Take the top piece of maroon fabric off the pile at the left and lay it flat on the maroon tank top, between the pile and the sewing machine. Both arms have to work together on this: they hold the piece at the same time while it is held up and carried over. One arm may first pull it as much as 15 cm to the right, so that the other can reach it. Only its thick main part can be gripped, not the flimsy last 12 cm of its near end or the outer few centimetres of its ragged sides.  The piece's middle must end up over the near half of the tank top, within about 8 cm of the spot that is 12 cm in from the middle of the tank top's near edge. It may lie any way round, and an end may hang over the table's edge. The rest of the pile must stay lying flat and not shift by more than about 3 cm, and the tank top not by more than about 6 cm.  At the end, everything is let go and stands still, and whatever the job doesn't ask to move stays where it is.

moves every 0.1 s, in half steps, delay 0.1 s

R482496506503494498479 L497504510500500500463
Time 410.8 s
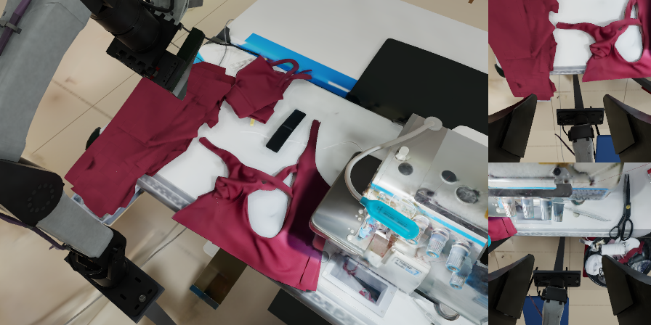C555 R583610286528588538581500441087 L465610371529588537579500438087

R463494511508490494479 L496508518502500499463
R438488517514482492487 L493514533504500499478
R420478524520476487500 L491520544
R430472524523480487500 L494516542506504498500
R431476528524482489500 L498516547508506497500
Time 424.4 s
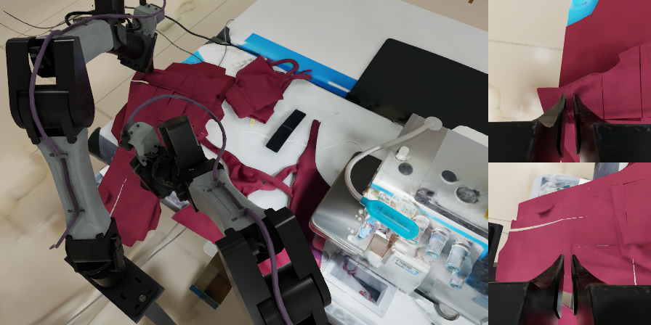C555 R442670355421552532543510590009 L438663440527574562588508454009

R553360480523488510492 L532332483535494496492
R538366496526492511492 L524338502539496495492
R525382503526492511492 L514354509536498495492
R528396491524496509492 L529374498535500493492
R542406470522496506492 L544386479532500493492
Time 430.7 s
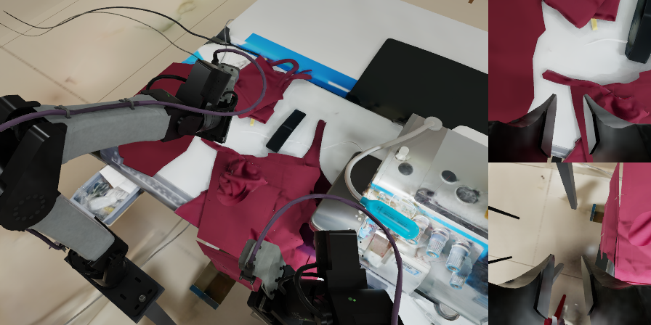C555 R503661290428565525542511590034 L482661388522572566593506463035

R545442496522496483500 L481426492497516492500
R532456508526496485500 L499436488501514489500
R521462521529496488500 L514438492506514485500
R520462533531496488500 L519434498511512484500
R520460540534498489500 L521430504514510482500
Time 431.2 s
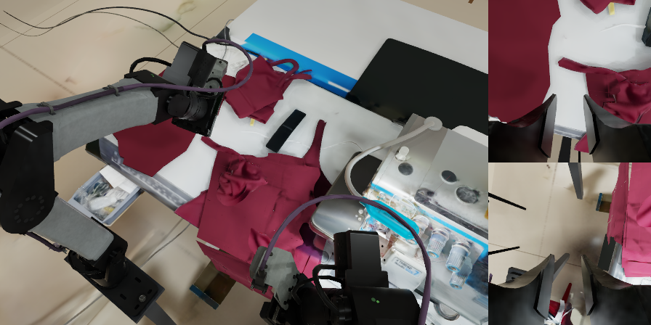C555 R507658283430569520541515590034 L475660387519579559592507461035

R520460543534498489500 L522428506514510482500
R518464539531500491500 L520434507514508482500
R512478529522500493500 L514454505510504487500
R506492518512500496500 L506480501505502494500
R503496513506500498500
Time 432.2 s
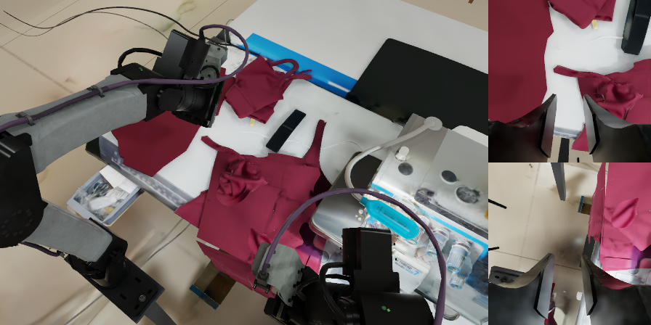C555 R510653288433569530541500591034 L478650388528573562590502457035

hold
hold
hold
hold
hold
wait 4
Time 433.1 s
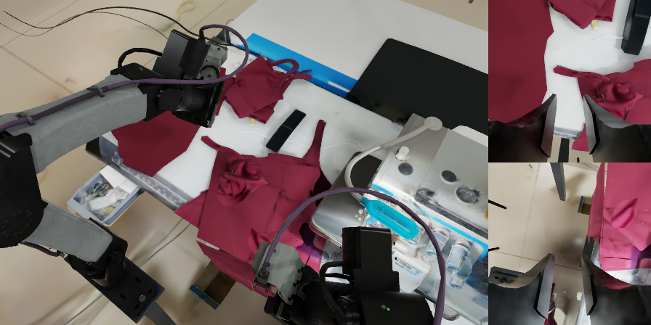C555 R510653289433568530541500591034 L478650388528573562590502457035

hold
hold
hold
hold
hold
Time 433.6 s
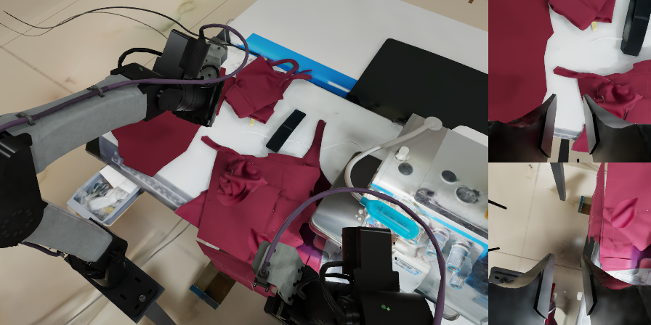C555 R510653289433569530541501591034 L478650388528573563590502457035

done
